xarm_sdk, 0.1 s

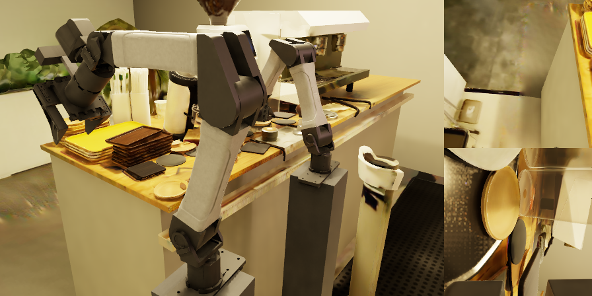R 313 -586 67, 10 -91 -39, 6 -39 92, 7. L 341 311 233, 77 0 -64, 0 -100 0, 74. Camera -338 736 481, 53 -77 -36, -82 -57 0
right.set_servo_cartesian([312.5, -585.9, 67.5, 113.1, 1.0, 6.5])
right.set_gripper_position(77)
left.set_servo_cartesian([341.1, 310.7, 233.2, 179.7, -50.3, 0.3])
left.set_gripper_position(850)

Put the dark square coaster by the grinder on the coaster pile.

right.set_servo_cartesian([314.6, -586.0, 69.5, 112.5, 0.1, 6.5])
right.set_gripper_position(0)
left.set_servo_cartesian([341.1, 310.7, 232.9, 179.7, -50.2, 0.3])
